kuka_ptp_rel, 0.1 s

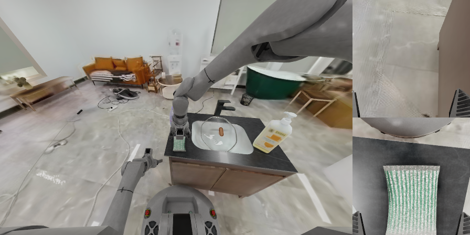R joints 66 -2 -142 -95 12 10 40, 476 5 76, 13 -1 -99, 4 100 -1, 119. L joints 66 0 1 -103 -1 56 -1, 447 211 -182, 51 -3 -86, -1 -100 3, 119. Base. Camera 52 26 640, 75 0 -66, 0 -100 0

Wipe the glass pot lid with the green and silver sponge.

R: PTP_REL {A1 -0.22, A2 0.02, A3 0.08, A4 0.29, A5 0.12, A6 0.38, A7 0.08}
R: GRIP(120.0)
